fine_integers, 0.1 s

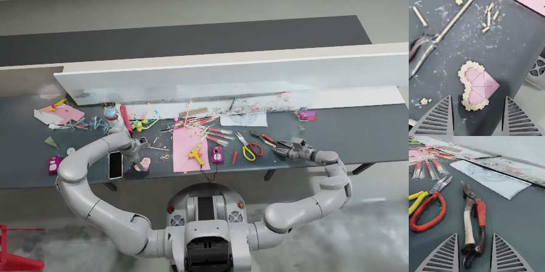R 538 -456 17, 59 55 -60, 68 -73 0, 52. L 473 357 61, 0 0 -100, -89 -46 0, 79. Camera -81 0 1358, 47 -2 -88, -7 -100 -2
53803,-45561,1700,-23712,-9338,-11867,5193,47326,35718,6110,26864,-16281,28,7860

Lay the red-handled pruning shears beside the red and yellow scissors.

53823,-45535,1717,-23637,-9459,-11835,5788,47322,35717,6104,26878,-16254,28,7976
